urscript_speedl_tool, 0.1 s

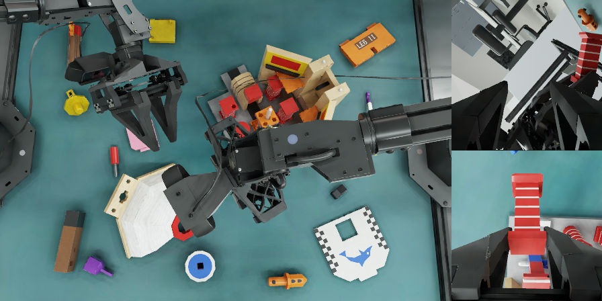R 31 634 89, -17 99 -2, -51 -7 86, 26. L -82 578 145, 31 40 -86, 57 65 50, 34. Camera 784, 3 98 21, 100 -3 0

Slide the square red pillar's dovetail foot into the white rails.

speedl(in_tool([-0.135, -0.121, 0.077, 0.19, -0.93, 0.21]), a=5) # right
rq_move(255) # right
speedl(in_tool([-0.067, -0.140, -0.139, -0.28, -0.04, 0.42]), a=5) # left
rq_move(138) # left
